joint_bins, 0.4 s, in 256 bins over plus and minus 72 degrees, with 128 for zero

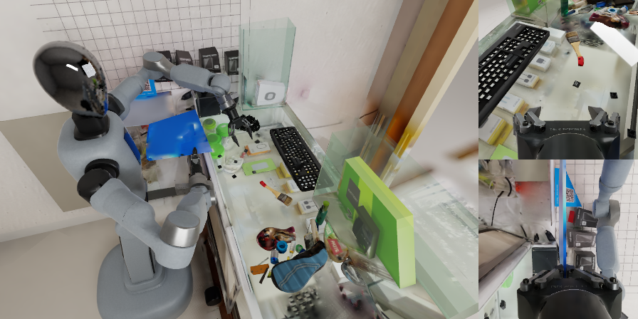R joints -142 -39 71 124 -23 9 36, 324 70 147, 10 99 -1, 0 1 100, 4. L joints 146 35 -105 -89 -67 36 40, 575 103 101, 26 -61 -75, -92 -38 -1, 82. Camera 255 -861 983, 20 68 -70, 96 -28 0

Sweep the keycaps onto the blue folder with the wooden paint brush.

135 158 115 123 105 152 135 0 133 148 131 127 101 121 91 153
